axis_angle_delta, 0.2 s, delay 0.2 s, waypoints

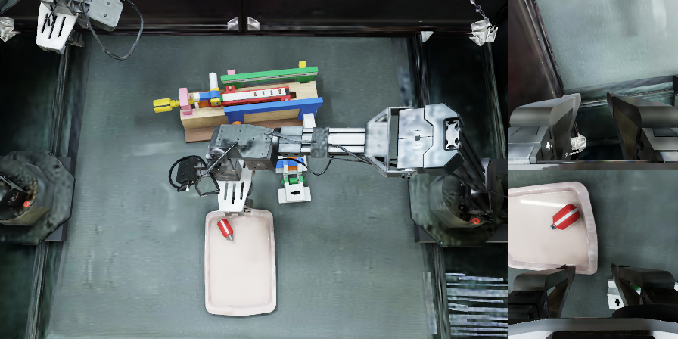R -9 -13 73, -27 -17 -95, 96 -8 -26, 41. L 283 306 229, 9 -6 -99, -97 21 -10, 29. Camera -180 -17 993, 25 -1 -97, 1 -100 1

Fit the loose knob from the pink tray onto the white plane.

right position: -1.0 1.6 0.6; rotation: -0.26 0.05 -0.96 10.4
left position: 0.0 0.0 -0.1; rotation: 0.45 -0.84 0.28 0.4; gripper: 3.0
